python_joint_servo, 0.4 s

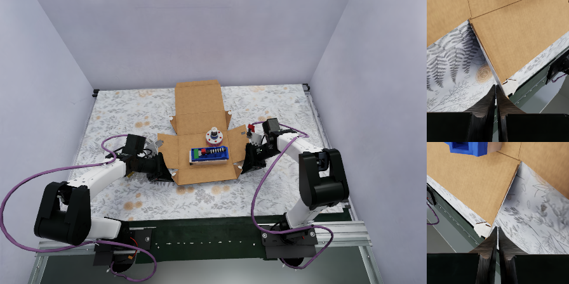R joints 8 95 54 -40 -42 3, 244 -153 62, 2 68 -74, 16 -73 -66, 0. L joints -13 80 39 -25 38 -24, 218 134 61, 17 -67 -72, -2 -73 68, 0. Camera -144 -28 913, 53 -1 -85, -3 -100 -1
right.servo_j([0.138, 1.660, 0.939, -0.699, -0.741, 0.045])
right.gripper.move(0.000)
left.servo_j([-0.234, 1.400, 0.682, -0.437, 0.661, -0.424])
left.gripper.move(0.000)

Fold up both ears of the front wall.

right.servo_j([0.076, 1.660, 0.978, -0.801, -0.744, -0.040])
right.gripper.move(0.040)
left.servo_j([-0.145, 1.383, 0.713, -0.590, 0.706, -0.290])
left.gripper.move(0.040)
